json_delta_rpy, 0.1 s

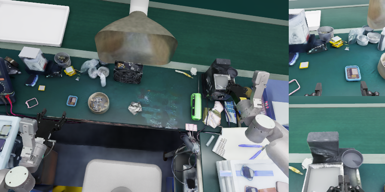R 531 -414 127, 89 3 -46, 3 -100 0, 2. L 348 297 69, 94 -7 -34, -7 -100 0, 70. Camera 148 15 847, 37 -8 -93, 6 -99 11

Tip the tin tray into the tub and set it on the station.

{"right": {"position": {"x": 0.2, "y": -0.3, "z": -1.4}, "grip": 0.00}}
